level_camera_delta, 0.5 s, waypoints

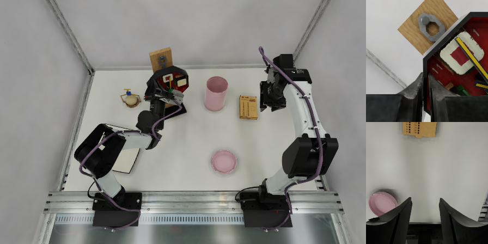R 319 755 489, 2 94 35, 100 -1 -3, 37. L -134 664 566, 9 -41 91, 69 68 24, 5. Camera 970, -3 87 49, 100 3 0

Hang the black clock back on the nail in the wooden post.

R500500500500500500501 L500509501497500501495
